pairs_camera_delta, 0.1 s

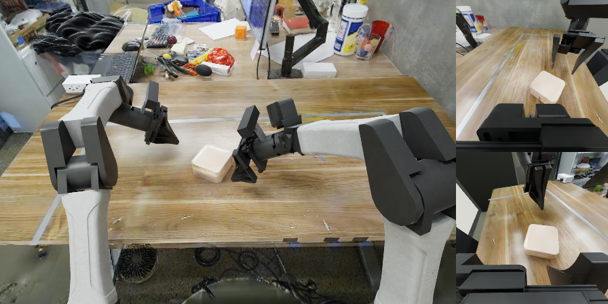R 29 48 737, -80 25 54, 27 -66 70, 73. L -158 -30 797, 87 24 43, 15 70 -70, 0. Camera 620, -3 -70 -72

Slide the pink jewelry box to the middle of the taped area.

R: position x=-4 y=-13 z=-7 rotation rx=+2.5 ry=-0.3 rz=+1.0 grip=+1 | L: position x=+1 y=+5 z=+4 rotation rx=-0.9 ry=+0.1 rz=-0.2
